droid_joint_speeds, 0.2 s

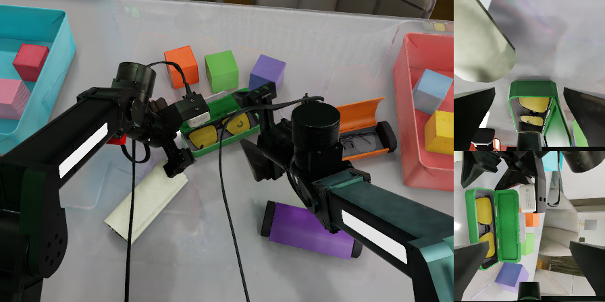R joints 21 129 78 26 -20 86, 536 12 150, 66 63 -40, 38 18 91, 97. L joints -5 150 117 -38 21 50, 548 127 28, 25 -42 -87, 86 51 0, 81. Camera 137 2 762, 48 4 -87, 8 -100 0

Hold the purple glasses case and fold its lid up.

[0.08, -0.36, -0.71, 0.35, 0.40, 0.17, 0.00, 0.11, -0.47, -0.46, -0.11, 0.18, 0.25, 0.16]
